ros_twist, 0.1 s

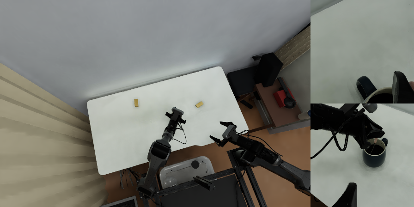R 190 -168 342, 67 47 -58, 56 -83 -3, 99. L 395 -28 159, 63 -57 -53, -67 -75 1, 12. Camera 134 215 1360, 29 -8 -95, -28 -96 0

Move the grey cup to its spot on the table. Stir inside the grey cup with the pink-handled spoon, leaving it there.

right_twist: {linear: {x: 0.000, y: 0.000, z: 0.000}, angular: {x: 0.00, y: 0.00, z: 0.00}}
right_gripper: {position: 0.100}
left_twist: {linear: {x: 0.061, y: -0.047, z: -0.026}, angular: {x: 0.39, y: 0.49, z: -0.03}}
left_gripper: {position: 0.007}
